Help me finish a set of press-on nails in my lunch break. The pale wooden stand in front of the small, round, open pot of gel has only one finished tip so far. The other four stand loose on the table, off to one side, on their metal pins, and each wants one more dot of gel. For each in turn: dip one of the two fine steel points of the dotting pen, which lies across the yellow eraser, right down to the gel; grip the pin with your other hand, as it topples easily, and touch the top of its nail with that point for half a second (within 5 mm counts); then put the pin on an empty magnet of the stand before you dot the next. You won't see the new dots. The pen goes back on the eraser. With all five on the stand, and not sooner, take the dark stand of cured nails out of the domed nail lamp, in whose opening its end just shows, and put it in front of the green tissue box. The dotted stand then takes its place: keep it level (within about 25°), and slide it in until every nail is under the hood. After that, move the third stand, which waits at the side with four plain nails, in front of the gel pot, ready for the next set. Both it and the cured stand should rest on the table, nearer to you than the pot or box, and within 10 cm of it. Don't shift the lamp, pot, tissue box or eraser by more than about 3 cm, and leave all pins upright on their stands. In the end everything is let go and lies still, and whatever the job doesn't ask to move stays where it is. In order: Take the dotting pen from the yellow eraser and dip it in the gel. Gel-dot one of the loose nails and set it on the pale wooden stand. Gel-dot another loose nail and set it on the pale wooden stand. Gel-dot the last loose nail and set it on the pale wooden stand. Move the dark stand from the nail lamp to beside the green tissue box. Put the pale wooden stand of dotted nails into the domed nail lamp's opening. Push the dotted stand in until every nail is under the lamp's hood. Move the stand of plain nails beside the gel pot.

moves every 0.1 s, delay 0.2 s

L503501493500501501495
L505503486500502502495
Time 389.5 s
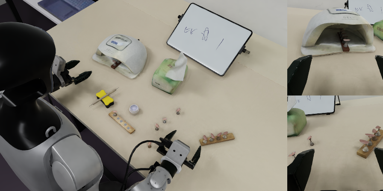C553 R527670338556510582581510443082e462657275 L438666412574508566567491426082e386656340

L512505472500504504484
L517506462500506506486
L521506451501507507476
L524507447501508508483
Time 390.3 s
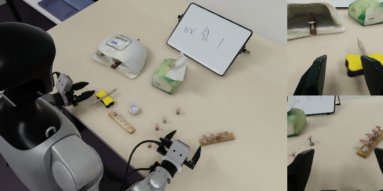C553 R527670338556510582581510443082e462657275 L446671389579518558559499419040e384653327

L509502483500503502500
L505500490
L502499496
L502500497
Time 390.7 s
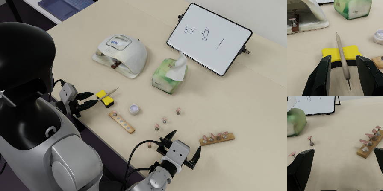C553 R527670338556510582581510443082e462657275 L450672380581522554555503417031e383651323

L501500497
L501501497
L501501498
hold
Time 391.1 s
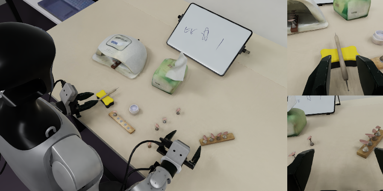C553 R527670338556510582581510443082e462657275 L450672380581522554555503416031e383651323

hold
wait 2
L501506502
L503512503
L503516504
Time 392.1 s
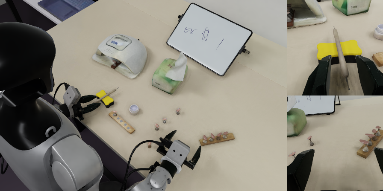C553 R527670338556510582581510443082e462657275 L452677380582522553554502416029e385653324

L499501501500500500478
L499500501500500500491
L499500501500500500493
L500493501500501500493
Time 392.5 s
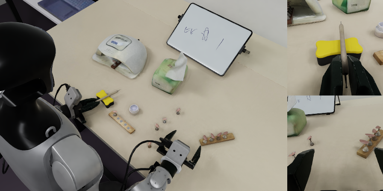C553 R527670338556510582581510443082e462657275 L452678380582522553554501416008e385653325

L501486500500501500493
L507481500497510506493
L512480500495519511493
R497501502498496500500 L515483500494525517493
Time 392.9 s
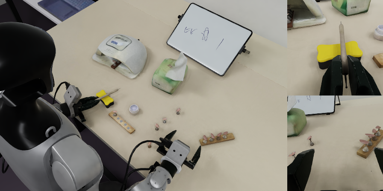C553 R527670338556510582581510443082e462657275 L453676381583523551552502415008e385653327

R494502504497491501500 L515487498493526519493
R487504508493482501487 L514491498494526521493
R482505510491476502487 L512492498495526522493
R480506512489472502483 L510494499497525522493
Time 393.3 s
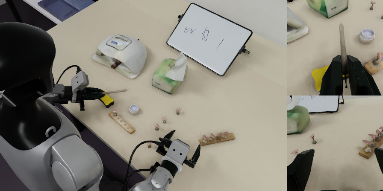C553 R525670339550512586586508449079e464656274 L459668381588540524523507403008e385655345

R479507512489470502489 L511493499498525522493
R479508511488470501484 L511496499498525523493
R479508510488470501489 L511494500499525523493
R479507509488470500485 L511493501501525522493
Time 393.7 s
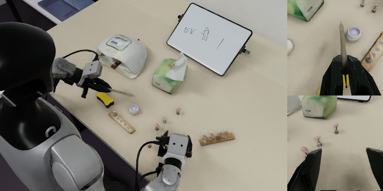C553 R519672343518524595598502481058e474653271 L465663381579561495487509401008e394648369

R480508508488470499489 L511493502502525521493
R482509507488471498485 L512492503504525520493
R483508507489472496490 L513491505507525518493
R487507505492478496491 L510493507507519514493
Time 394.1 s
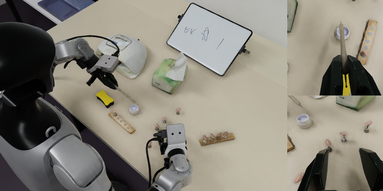C553 R511673348482536591598501519039e485649274 L470659380555579474453504412008e406632384

R492506502494484497495 L508494507506514510493
R498503500496493499500 L505494507504506504493
R503500499498498499500 L505492507503502500493
R505498499 L504491507502499498493
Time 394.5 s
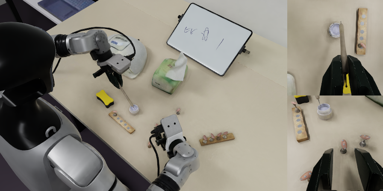C553 R505675350460545580590501544029e491647279 L473658380533589468432499426008e416622387

R506497500 L505490507502498497493
R506497500 L506489506502498496493
R506497500 L506489506502498496493
R505498501 L506490505501498496493
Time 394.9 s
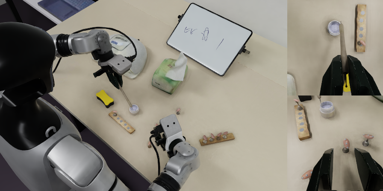C553 R505676350458546578589502546028e492646280 L472659380531590468431498428008e417622387

R504498501 L504494504
R503498500 L502497503
L501499501
hold
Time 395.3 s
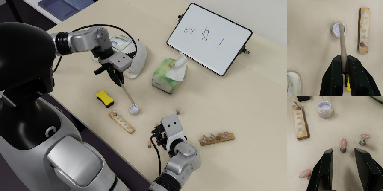C553 R506675350459546579589501545028e492646280 L474657382534589469432500427008e417621387

hold
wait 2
L499505501
L498511502
L497517503500501501493
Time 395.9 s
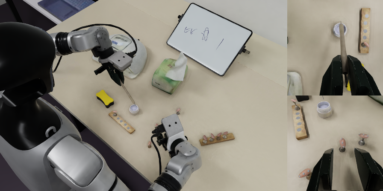C553 R506675350460546579589501545028e492646280 L474657382534589470432501426008e417621387

L496520503
L497517502
L498514499
L499508499e499498501
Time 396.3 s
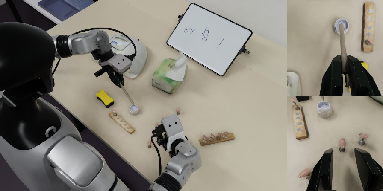C553 R506675350460546579589501545028e492646280 L473661383534589470432501427008e416623387

L499505498e499497501
L498504497
L499503496
L499503497
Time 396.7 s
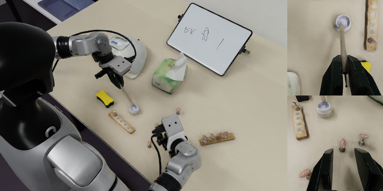C553 R506675350460546579589501545028e492646280 L473663384534589471432502427008e416623387

L499503497
L499503497
L498503498
L498502498
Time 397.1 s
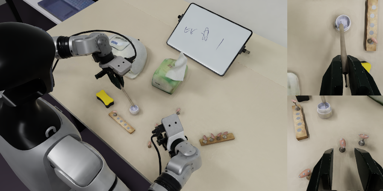C553 R506675350460546579589501545028e492646280 L473663384535589471432502427008e416623387

L498502498
L499502499
L499502499
L499502499
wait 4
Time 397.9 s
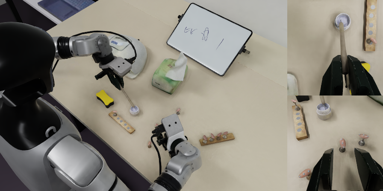C553 R506675350460546579589501545028e492646280 L473664383534589470432501427008e416624387

hold
R498504503 L500494500
R497508506 L499489499
R495514510 L499484498
R494518512 L502480499
R494517511 L503483500502500497493
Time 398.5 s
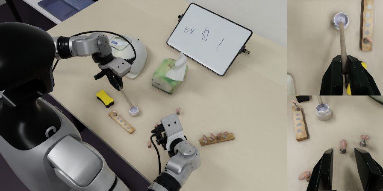C553 R505676351459546579589501545028e492647281 L472663382532590469432499427008e416623387

R495515509 L504488502502500497493
R496510505500499499495 L503492503502500497493
R497506503500499499495 L504492503501500497493
R498503502500499499489 L504492503501500497493e499491501
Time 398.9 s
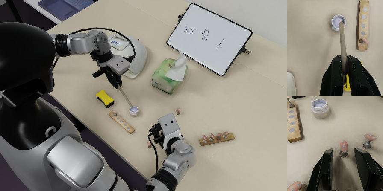C553 R504681354460546579589501545028e491649284 L471661381531590469432499427008e416621387

R498503502500499499491 L504493503501500497493e499491502
R498502502500499499486 L503496503
R498501502500499499490
R499501501
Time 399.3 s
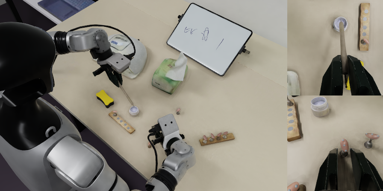C553 R504682355459546579589501545014e491649284 L472659382533589469431501427008e415620388

hold
hold
hold
hold
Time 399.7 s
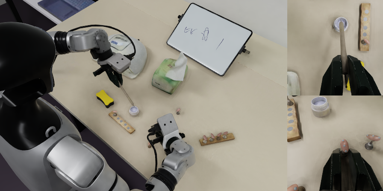C553 R504682355459546579589500546010e491649285 L472659382533589469431501427008e415619388

hold
R499493500
R499487500
R484480502 L499497495
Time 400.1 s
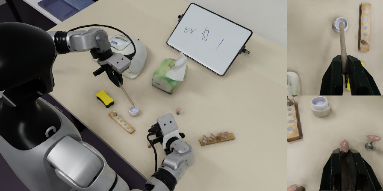C553 R503682355459546579589500546010e491649284 L473659382534589470431501427008e415619388

R472475504 L499494491
R458480506501501501500 L498488481
R453487507 L498483475
R460495506 L497482471
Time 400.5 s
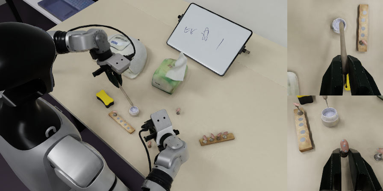C553 R497677356459547578589500546010e490649281 L472658380533589470431501427008e415619388

R470498504 L496483471
R486500501 L498493480
R493500499 L499502488
R497500499 L500505496
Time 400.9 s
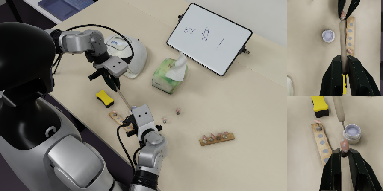C553 R485674358460546579589501545010e486651279 L471652371533589470431501427008e417617388

R498501499 L500503497
hold
hold
hold
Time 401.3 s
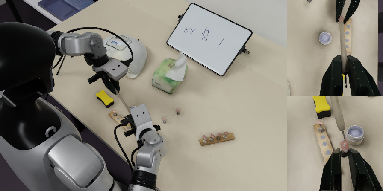C553 R484674358460546579589501545010e486651279 L471653370534589470432501427008e417618388

hold
hold
hold
hold
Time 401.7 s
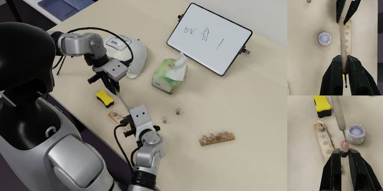C553 R484674358460546579589501545010e486651279 L471653369534589470431501427008e417618388

hold
L499503500
L498506500
L499505500
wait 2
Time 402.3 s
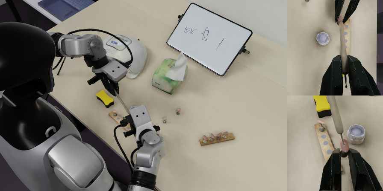C553 R484674358460546579589501545010e486651279 L471654369533589469432500427008e417619388

hold
hold
hold
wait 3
L498496506
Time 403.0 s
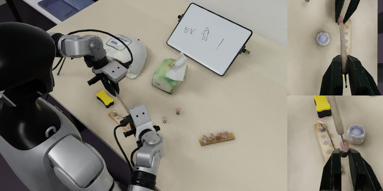C553 R484674358460546579589501545010e486651279 L471654369534589469431501427008e417619388

L497492510
R493500504 L500501522
R486500507 L504513531
R475501513500501500500 L506518531
R468502516 L504516526
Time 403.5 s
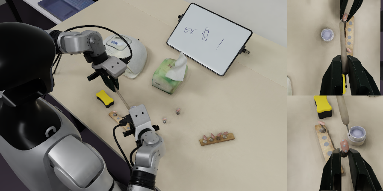C553 R482674359460546579589501545010e485652280 L471654374534589470431501427008e415618388

R470508514 L502509514
R477515510 L501504506
R488517505
R494514502
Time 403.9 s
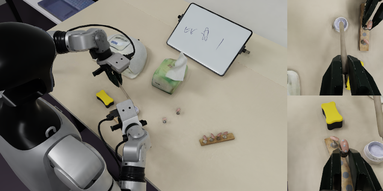C553 R473675364460545580590501544010e482655283 L472658382534589470432502427008e415619388

R498508500
R499505500
R499502500500500501511
R499501500500500501511
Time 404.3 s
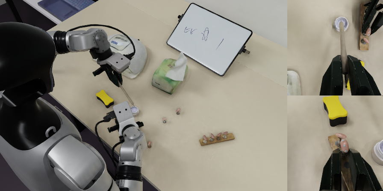C553 R471679365461546580590500544010e481656284 L472659382534589470432501427008e415619388

R501495496500499500508
R503489491
R512477482
R517468476
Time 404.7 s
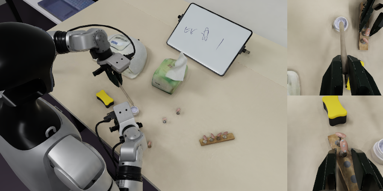C553 R472679364461546580590499544020e481655283 L472659382534589470432501427008e415619388

R530467467
R537470462
R544483458501499501506 L500505500
R547491458502499500506 L500509500
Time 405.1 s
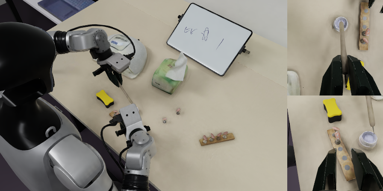C553 R479670354461547579590500544020e484650276 L472659382534589470432501427008e415619388

R545508462502500500505 L500513500
R540517467 L500514501
R529519477 L500512502
R522518482 L500510502
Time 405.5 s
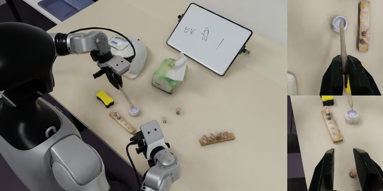C553 R493670340459546579589502546026e484644267 L472662382533589469431500427008e415621388

R512510490 L500505502
R507504495 L500503501
R504500498 L500502501
R503499498 L500502501
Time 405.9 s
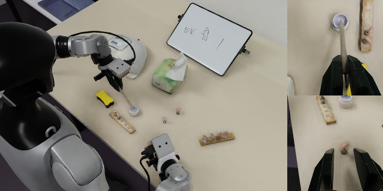C553 R499675335459545579589501546026e483645267 L472664382534589469431500427008e415622387

R503499498 L500502501
R503499499 L500502501
R502500499 L500502501
L499502501
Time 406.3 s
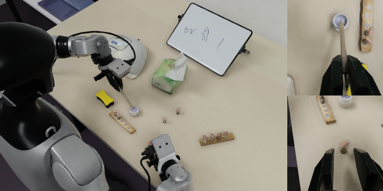C553 R499675335459546579589501545026e483645267 L472664382534589469431501428008e415622387

L499501501
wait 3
R499504502 L499495500
R498508505 L500489500
R495513509 L500483500
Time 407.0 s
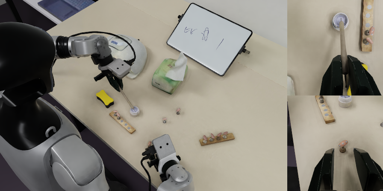C553 R499675334460546579589501545026e483645267 L472665382534589469431501427008e415622387

R493517511 L501480498
R493516510 L502485497
R495514509 L502489496
R496509506 L502493497
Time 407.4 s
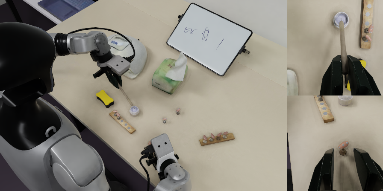C553 R498679337460545580589501545026e482647269 L472661383533590471432501426008e415620388

R497505504 L503493497
R497503502500499499489 L503493497
R498502502500499499489 L503493497
R498501502500499500484 L502495498
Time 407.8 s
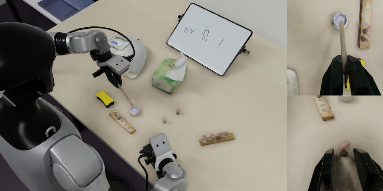C553 R497682339460546579589501545024e482648271 L472660383533590471432501426008e415620388

R498501502500499500490 L501497499
R498501501
hold
hold
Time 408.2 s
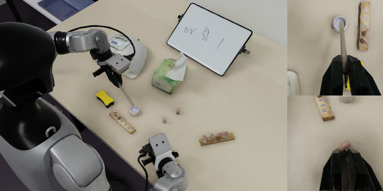C553 R497682339459546579589500546010e482648271 L472659382534589470432501427008e415619388

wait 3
R499493501
R498487502
R489484517
R481483532501502500500
R472486541 L500495493
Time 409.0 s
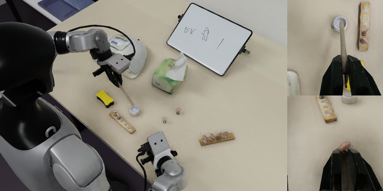C553 R496680340459547578589501546010e482649271 L472659382534589470431501427008e415619388

R469490541500502501500 L499491485
R476494531 L498484473
R482496522 L497480466
R491499510 L497488471
